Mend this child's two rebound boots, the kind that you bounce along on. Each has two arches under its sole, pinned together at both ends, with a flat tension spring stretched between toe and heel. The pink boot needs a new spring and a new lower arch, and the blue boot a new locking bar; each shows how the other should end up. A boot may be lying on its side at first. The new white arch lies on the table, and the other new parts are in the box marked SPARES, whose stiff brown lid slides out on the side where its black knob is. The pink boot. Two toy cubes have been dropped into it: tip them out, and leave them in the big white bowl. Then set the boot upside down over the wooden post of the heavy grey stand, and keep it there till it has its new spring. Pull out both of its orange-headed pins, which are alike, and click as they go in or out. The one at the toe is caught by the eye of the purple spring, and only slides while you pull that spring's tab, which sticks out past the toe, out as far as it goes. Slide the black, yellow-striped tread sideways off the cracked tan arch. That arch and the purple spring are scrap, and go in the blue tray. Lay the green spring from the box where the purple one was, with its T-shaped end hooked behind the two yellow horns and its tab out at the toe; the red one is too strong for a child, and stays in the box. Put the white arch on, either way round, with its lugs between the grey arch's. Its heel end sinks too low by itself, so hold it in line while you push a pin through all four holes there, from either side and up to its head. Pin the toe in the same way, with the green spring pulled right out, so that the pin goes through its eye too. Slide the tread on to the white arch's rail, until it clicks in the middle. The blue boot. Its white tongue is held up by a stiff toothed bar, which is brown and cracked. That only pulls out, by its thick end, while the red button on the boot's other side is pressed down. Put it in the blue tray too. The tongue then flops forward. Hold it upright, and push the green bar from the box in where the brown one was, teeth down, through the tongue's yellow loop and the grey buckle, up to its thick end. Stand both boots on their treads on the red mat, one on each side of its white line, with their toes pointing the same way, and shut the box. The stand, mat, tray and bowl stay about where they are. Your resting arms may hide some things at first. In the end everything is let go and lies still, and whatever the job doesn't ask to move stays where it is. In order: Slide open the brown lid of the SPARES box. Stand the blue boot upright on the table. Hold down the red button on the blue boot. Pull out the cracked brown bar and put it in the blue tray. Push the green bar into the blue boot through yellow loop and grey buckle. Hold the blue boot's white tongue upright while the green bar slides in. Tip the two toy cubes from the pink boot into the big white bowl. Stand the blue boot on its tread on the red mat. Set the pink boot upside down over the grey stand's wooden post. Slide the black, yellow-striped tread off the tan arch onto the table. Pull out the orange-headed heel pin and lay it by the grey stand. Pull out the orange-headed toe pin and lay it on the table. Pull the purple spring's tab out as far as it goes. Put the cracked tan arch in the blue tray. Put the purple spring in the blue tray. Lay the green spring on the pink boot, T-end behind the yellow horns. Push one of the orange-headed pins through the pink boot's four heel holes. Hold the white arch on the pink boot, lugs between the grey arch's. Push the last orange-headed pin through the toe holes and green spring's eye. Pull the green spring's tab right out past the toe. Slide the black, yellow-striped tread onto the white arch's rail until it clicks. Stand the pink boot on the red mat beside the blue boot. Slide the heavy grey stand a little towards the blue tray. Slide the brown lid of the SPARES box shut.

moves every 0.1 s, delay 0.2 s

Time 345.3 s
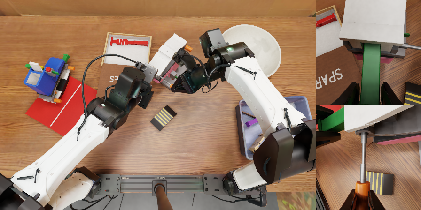C572 R521664317437578498557547567013 L496664324535565567586505450020

R470491523508498508490 L522500484495508493490
R470492523508498508490 L522500484495508493490
R471492523508497508490 L522500484495509493490
R471492523508497508490 L523500484495509493490
R471491523508497508490 L523500484495509493490
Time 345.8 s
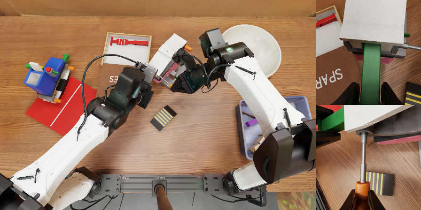C572 R520664317437578499557547567013 L496664324535565567587505450020

R479494523508498506490 L523500484495509493490
R488496523507498504490 L523500484495509493490
R497496519508498502490 L523500484495509493490
R507496516509499500490 L523500484495509493490
R510497513508499499490 L523500484495509493490
R511498508506498498490 L523500484495509493490
R514498505505499497490 L523500484496509494490
